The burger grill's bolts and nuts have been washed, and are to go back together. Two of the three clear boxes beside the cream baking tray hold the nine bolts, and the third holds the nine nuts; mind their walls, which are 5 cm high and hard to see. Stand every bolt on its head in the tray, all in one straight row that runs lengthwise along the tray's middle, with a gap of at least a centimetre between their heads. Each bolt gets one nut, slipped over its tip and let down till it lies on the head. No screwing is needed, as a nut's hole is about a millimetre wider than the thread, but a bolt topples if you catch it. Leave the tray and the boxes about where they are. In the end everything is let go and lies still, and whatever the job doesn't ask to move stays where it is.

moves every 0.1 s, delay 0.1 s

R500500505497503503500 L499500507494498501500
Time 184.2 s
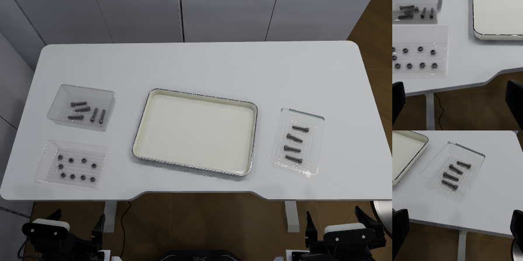C564 R576672281503552585597478510100 L424677281505561579599504490100

R500500510493507506500 L497500513488497501500
R500502521485516514500 L494501528476495502500
R500503531479524521500 L491501540469493503500
R500507542477533530500 L488501557468493503500
R500510550477538536500 L485502567471495502500
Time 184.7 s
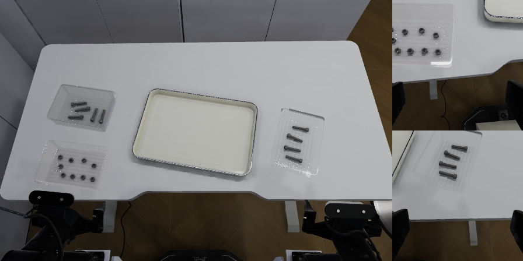C564 R576674287509569572600495493100 L422678290498583556600506495100

R500515554479542538460 L484503573478499501460
R500518556481544538460 L486505576484501499460
R499524556483546537460 L487508576490503499460
R499528556483547535460 L487511576492503499460
R499531556484547533470 L487514577495504500468
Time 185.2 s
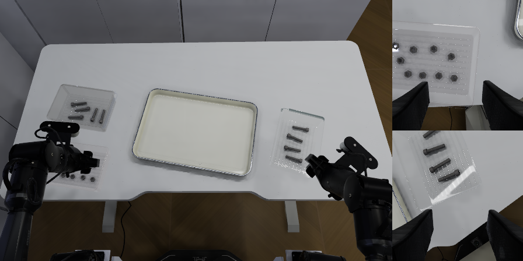C564 R574683307500591542570530435045 L415681321494596527600507496044

R500532556485547531487 L487516577497505500485
R500532553487545527500 L487518577500506500500
R500531550488543524500 L486519577502506500500
R501535541488536518500 L487517575506506501500
R502540533488529514500 L487515573508506501500
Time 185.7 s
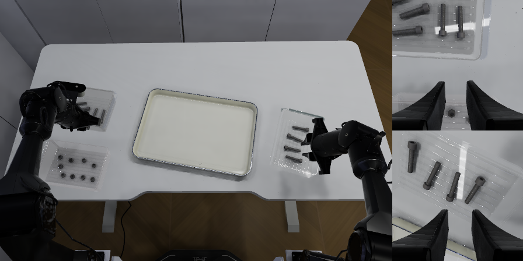C564 R571697328484595527504528404023 L410689352495597523599508488021

R502534520490517509500 L491514558507505501500
R502526511492510506500 L494515544504504500500
R500514503493504504500 L501523523498503499500
R499507498494502504500 L507530510493503498500
R499502497496501503500 L510528503493503498500
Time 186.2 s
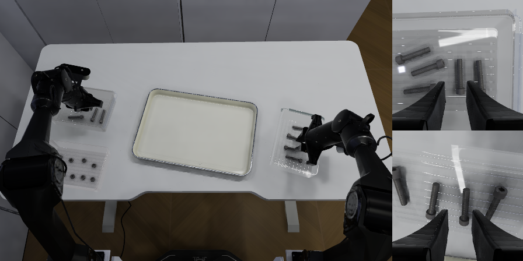C564 R570707335478596519482515403023 L406698371495597526598509483021

R499501496497501502500 L513522501494503498500
R500501497 L511511501497502499500
R500501498 L509503501
R500501498 L501499501499499498500
R500501498 L494498500499498498500
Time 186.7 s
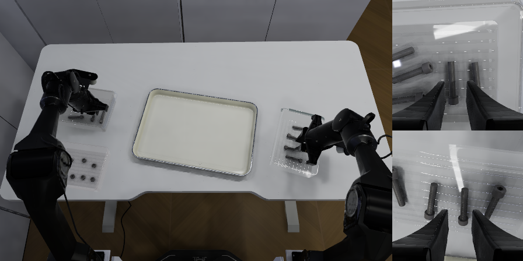C564 R570707335477596517482513403023 L408706372497598520598507480021

R500501498 L494498499
R500501498 L497499499
R501501499
R501501499 L503500500
L503500500
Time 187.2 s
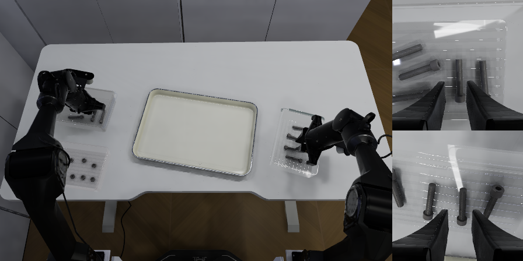C564 R570707334476596516481512403023 L406705371497598519598507482021

L503500501
L502500500
L502499500
L502499500
L502499500
L502499500
L502499500
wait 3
R500503500499500501500 L501502501
R499506500498500501500 L501504501499500499500
R499512499495500502500 L501509500498500499500
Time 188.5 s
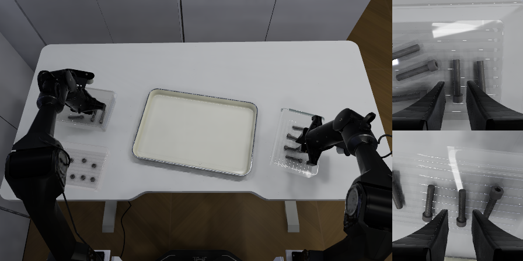C564 R570708334476596515481511403023 L407706371498598519598506482021

R499517500494500502500 L501514500497499498500
R500515500494500502500 L501517499496499498500
R500511501496500502500 L501518499495499498500
R500505501 L500514499496499498500
L500510500497499499500
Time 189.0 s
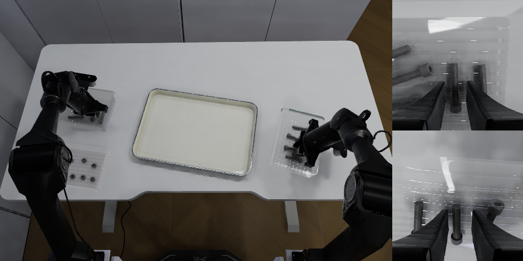C564 R570714333473596508480502402023 L407711372500599514598503483021

L500505500
L499502500
hold
hold
L499501499500500500479
